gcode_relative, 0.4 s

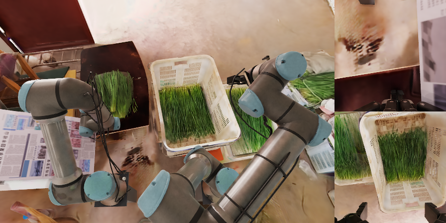R 377 -326 606, 47 3 -88, -1 100 3, 88. L 427 442 9, 0 0 -100, -4 100 0, 4. Camera -97 8 1248, 47 -3 -88, -2 -100 2

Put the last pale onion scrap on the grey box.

T1 G91 G1 X0.0 Y0.0 Z0.0 A0.0 B0.0 C0.0 S87.6
T2 G91 G1 X12.1 Y-2.8 Z64.4 A0.0 B0.0 C0.0 S0.0
